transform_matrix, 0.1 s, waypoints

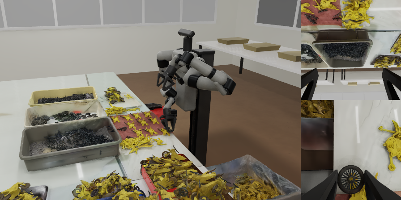R 203 240 43, 8 64 -77, 100 -4 7, 37. L 274 252 337, 56 2 -83, 0 100 2, 89. Camera 854 1709 825, -31 -89 -34, -94 33 0
right matrix: -0.019 0.997 0.081 0.203 0.771 -0.038 0.636 0.240 0.636 0.075 -0.768 0.043; gripper: 0.037
left matrix: -0.828 -0.001 0.560 0.274 0.009 1.000 0.015 0.252 -0.560 0.018 -0.828 0.337; gripper: 0.089

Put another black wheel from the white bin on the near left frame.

right matrix: -0.018 0.996 0.086 0.206 0.784 -0.039 0.619 0.240 0.620 0.079 -0.781 0.042; gripper: 0.032
